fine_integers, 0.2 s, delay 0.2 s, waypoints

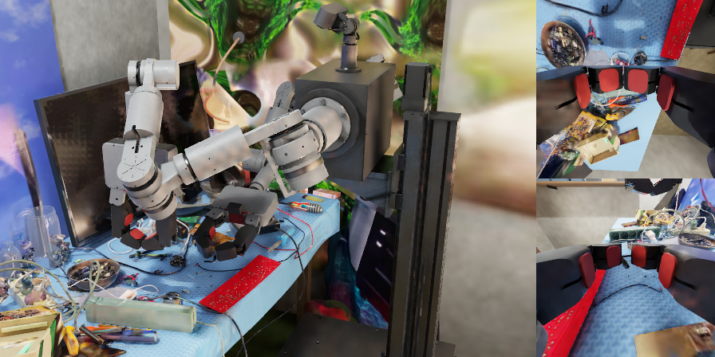R 311 200 71, 4 96 -28, 100 -4 0, 3. L 389 390 150, 0 0 -100, -100 1 0, 0. Camera -420 1593 866, 35 -87 -34, -93 -37 0
31079,19957,7090,-14521,-13906,-10816,257,38929,39021,15048,22142,-22272,40,0

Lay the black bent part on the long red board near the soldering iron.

28245,17538,7126,-14344,-14016,-10684,66,38874,39058,15014,22121,-22286,20,0
